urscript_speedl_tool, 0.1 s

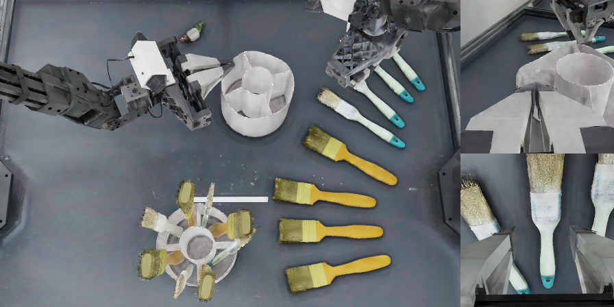R 239 782 376, 11 99 -12, 76 0 65, 40. L -10 712 352, 90 12 42, 42 -1 -91, 0. Camera 822, 0 96 28, 100 0 0

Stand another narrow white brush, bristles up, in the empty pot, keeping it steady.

speedl(in_tool([0.013, 0.002, 0.018, 0.00, 0.00, 0.00]), a=5) # right
rq_move(95) # right
speedl(in_tool([-0.001, -0.008, -0.003, 0.00, 0.00, 0.00]), a=5) # left
rq_move(255) # left
